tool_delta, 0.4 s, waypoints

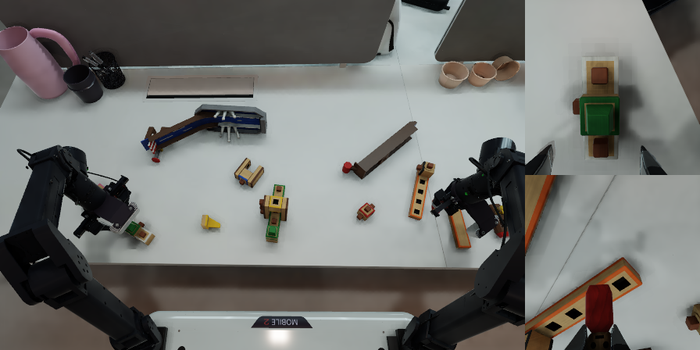R 413 782 315, -17 98 13, -85 -8 -52, 17. L -395 776 279, 22 97 -14, -51 -1 -86, 55. Camera 865, -4 89 46, 100 4 0

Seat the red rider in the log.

R563410461517455532483 L500500500500500500501
